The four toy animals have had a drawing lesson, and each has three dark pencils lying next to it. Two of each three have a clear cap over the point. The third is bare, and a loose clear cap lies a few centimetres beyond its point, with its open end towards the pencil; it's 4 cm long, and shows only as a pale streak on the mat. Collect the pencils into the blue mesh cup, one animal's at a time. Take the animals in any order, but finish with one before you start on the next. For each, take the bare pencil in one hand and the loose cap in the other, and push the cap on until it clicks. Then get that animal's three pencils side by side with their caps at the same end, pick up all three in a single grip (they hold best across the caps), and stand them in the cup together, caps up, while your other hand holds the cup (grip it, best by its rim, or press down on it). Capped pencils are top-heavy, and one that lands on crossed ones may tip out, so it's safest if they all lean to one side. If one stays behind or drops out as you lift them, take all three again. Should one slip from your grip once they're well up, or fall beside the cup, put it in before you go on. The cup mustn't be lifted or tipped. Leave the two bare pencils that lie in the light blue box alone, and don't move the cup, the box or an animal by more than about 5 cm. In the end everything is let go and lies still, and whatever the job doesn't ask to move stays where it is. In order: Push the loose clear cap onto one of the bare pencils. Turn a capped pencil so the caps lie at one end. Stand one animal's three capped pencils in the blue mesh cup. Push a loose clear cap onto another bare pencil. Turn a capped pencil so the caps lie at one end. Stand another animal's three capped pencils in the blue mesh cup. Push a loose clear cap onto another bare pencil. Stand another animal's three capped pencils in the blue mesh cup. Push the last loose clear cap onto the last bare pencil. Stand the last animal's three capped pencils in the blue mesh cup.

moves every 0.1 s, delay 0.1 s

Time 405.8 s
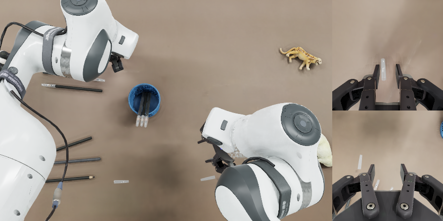C583 R526696249470594486465503594050e595583161 L464719317504600498537497407031e427623207

R496487509504496499500 L494490502502497504500
R496487509504496499500 L497490502502498503500
R496488507503497499500 L498491501
R495490505 L498494500
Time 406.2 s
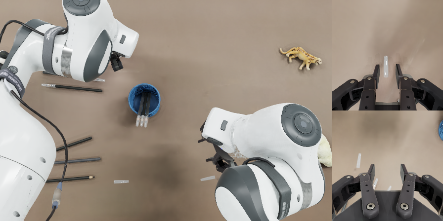C583 R526695250471595488463501593050e595583161 L462718318501600499539499408031e427622207

R496494502 L498498499
R497498500 L498501498
L499502497
L499502497
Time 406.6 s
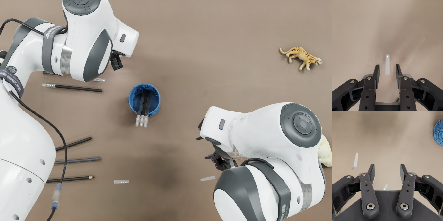C583 R525693251472595489461499592050e595583160 L462716319500600501540501408031e427621207

L499502497
L499501498
hold
hold
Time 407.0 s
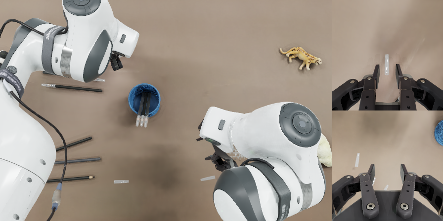C583 R525693250472595488461500592050e595583160 L462717318500600500540500408031e427621207

hold
L500501499
L500503499
L500506500
L501508500
L501509501
